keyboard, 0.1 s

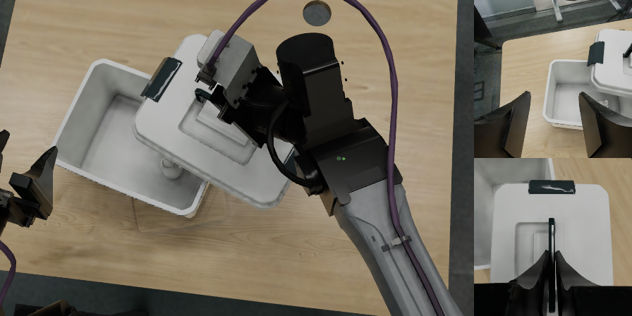R -16 722 242, -71 54 44, 50 -4 87, 7. L -249 652 166, 27 17 95, 96 7 -29, 56. Camera 949, 0 97 23, 100 0 0

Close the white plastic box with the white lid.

R> a3 r1 q1 x7
